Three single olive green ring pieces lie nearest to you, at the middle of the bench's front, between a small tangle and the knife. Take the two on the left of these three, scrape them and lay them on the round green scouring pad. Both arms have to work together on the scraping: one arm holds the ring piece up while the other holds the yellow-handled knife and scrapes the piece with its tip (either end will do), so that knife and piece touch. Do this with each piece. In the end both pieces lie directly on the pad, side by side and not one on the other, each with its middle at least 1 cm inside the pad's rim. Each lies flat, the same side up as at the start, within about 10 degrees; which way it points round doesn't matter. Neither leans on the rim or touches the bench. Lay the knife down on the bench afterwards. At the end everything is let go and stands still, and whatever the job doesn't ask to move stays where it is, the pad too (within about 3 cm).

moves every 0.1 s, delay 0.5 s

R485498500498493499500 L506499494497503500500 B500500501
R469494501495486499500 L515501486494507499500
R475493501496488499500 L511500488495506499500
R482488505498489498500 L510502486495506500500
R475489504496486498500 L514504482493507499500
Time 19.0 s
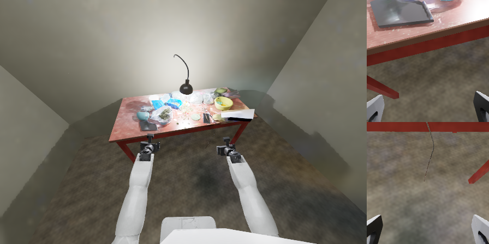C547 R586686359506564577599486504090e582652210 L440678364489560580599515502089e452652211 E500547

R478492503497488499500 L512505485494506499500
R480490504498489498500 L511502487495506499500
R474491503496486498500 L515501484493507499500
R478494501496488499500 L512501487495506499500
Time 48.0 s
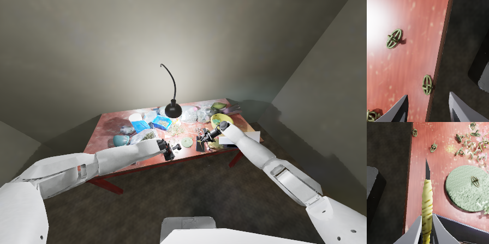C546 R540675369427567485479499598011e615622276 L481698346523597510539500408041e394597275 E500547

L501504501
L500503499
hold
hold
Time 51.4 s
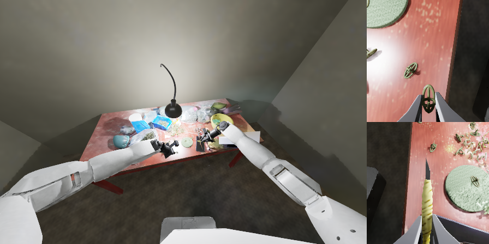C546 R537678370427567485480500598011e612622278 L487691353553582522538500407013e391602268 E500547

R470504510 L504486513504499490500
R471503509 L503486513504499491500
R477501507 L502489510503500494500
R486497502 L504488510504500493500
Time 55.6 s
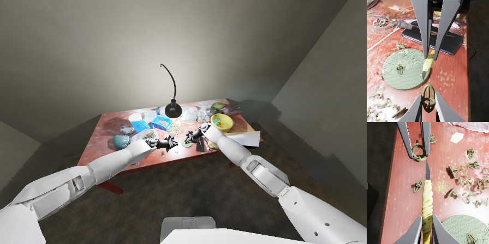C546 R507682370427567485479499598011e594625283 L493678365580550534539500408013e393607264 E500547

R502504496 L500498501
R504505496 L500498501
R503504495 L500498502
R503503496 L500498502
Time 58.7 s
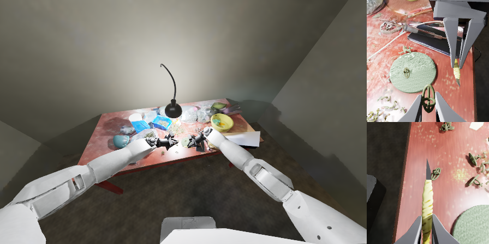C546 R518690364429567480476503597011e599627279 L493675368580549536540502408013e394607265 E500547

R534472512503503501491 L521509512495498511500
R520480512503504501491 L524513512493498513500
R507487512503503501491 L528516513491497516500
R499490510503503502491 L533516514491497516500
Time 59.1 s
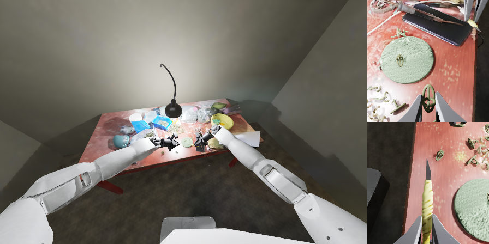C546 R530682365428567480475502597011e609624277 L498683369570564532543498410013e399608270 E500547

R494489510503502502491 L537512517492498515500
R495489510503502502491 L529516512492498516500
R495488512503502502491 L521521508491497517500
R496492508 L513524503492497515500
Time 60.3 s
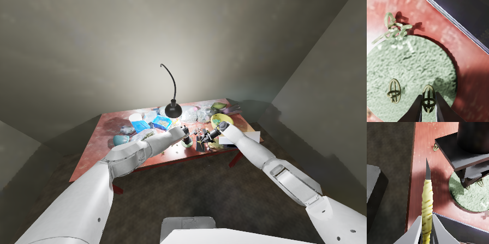C546 R540676368428567483478500597011e615622276 L516703383521597515556500417013e440609296 E500547

hold
L501499499
L502500498
L501493498
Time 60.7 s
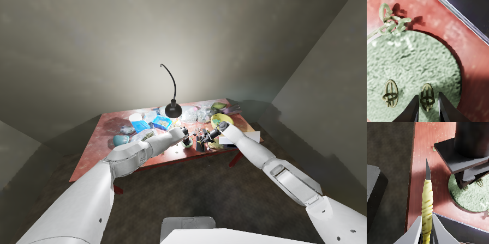C546 R540676368428567483478500598011e615622276 L514707381520597513556500417030e441609296 E500547

L501486498
R488507496501501495491 L500480500
R476515492502501490491 L497477502
R469519487502499488491 L496477502
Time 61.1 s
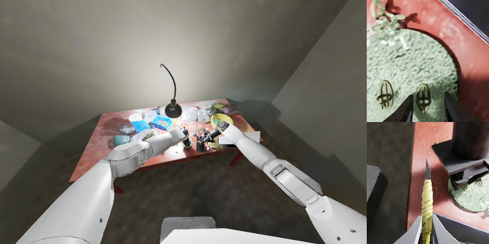C546 R540676368428567483478500598011e615622276 L514707381520597513556500417031e441609296 E500547

R465518487501498489491 L484484501503501496500e472487499
R465517488502499489491 L471490501506503491500e458488492
R468516490502500489491 L458494502506502490500
R468515491502500489491 L451495504506501491500
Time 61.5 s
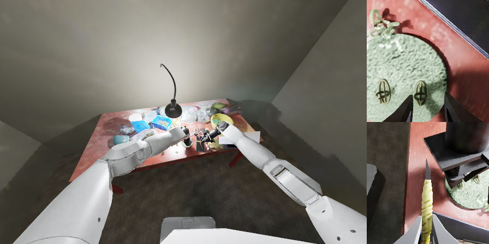C546 R537678368432572487481499598011e614622276 L516701380521597513555499417031e437607296 E500547

R467516491502500489491 L456497499505502490500
R467516490502499489491 L463497495505503490500
R472517491502499489491 L463495497506503489500
R479518495503499489491e476505504 L461494497506504488500
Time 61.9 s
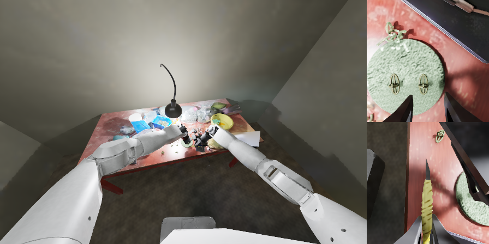C546 R525687363446583488480501598011e608624277 L510693382532593519552500414031e426603294 E500547

R487517497502500491491e480504502 L462496498505503490500
R492518496501500492491 L459497498505502491500
R497520497501500492491 L460495498506503489500
R500518499501501492491 L464496498505502490500e482504479
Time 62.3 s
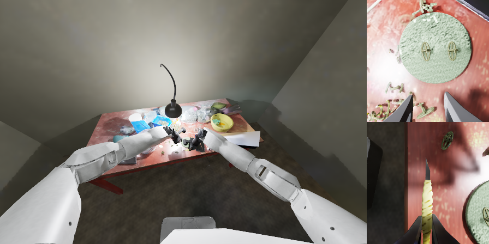C546 R514695359460591491479501598011e601626279 L496691382548584525548500412031e411601287 E500547

R498512499501500496491 L476501498502500496500e490504486
R497508501 L490506495
R498508500 L501505494
R499508499 L503500498
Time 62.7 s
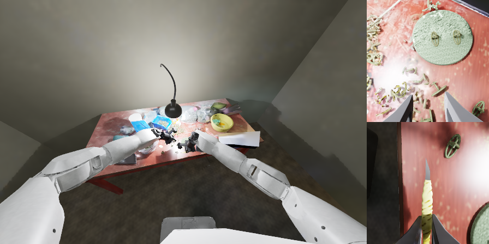C546 R511703358472596494479500598011e594627281 L484687382563572529542500409031e401601280 E500547

R499504498499500499521 L502501498
R499502498500500499521
R500501498500500500516
R500501497
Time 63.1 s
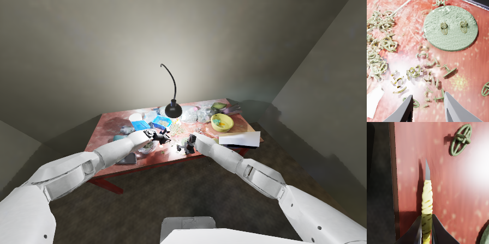C546 R511707359475597495480500598011e591627281 L476687382565569532543501410031e398601276 E500547

R501501498
R500501497
R500501498
R501490498
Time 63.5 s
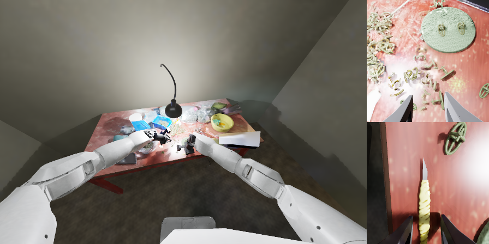C546 R510707360475597496480499598030e591627281 L477687382565569531542501409031e398602276 E500547

R500478498
R499472501
R503476504
R505480505
R504483504
R503486503
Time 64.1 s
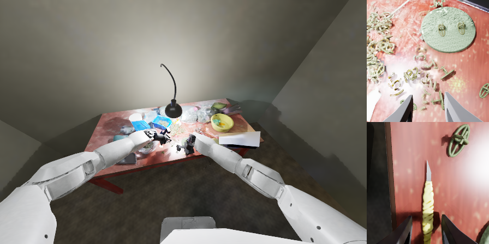C546 R509705357475597494479501598030e591627281 L477687382565569531542501409031e398602276 E500547

R502488503
R502489503
R502489503
R502489504
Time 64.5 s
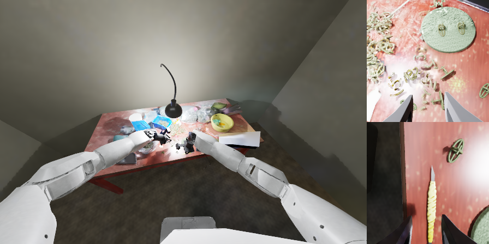C546 R509697357476597494479500598030e594626282 L477687382565569531542501409031e398602276 E500547

R502489504
R503492504
R503495503
R503497503
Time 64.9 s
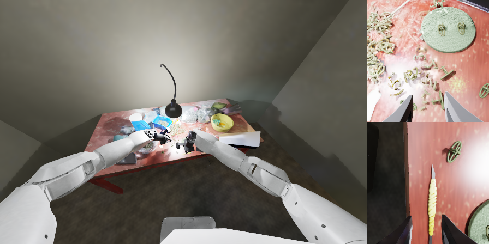C546 R509694357476597494479500598030e596625283 L477687382565569531542501409031e398602276 E500547

R502497503
R502497503
R501497502
R502497502
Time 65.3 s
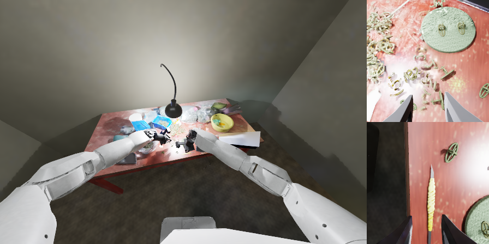C546 R509692358476597495479500598030e596624283 L477687382565569531542501409031e398602276 E500547

R501498501
hold
hold
hold
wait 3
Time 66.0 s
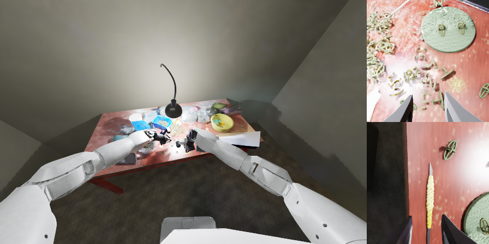C546 R510692358476597495479500598030e597624283 L477687382565569531542501409031e398602276 E500547

hold
hold
hold
hold
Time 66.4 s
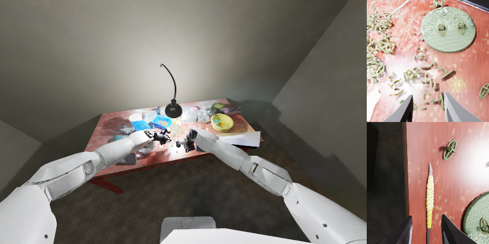C546 R510692358476597495479500598030e597624283 L477687382565569531542501409031e398602276 E500547

hold
hold
hold
hold
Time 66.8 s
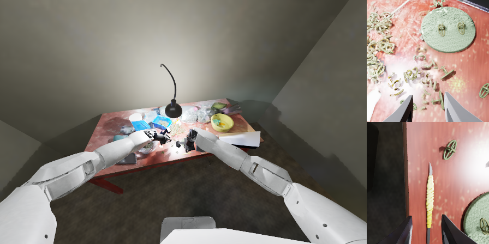C546 R510692358476597495479500598030e597624283 L477687382565569531542501409031e398602276 E500547

done
